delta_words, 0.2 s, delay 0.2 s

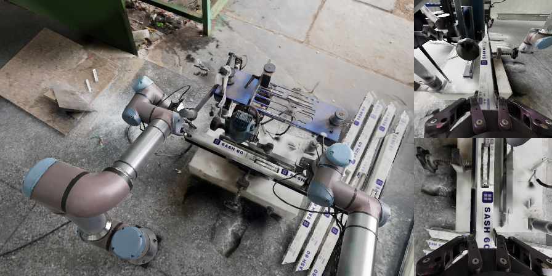R 407 1037 298, 0 100 0, 44 1 90, 41. L -72 1035 535, 60 74 -30, -44 0 -90, 41. Camera 1253, 0 90 44, 100 0 0

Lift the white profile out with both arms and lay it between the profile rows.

R left 14 up 11 near 97 tipaway 0 close 19 L left 13 up 11 near 99 tipaway 0 close 19
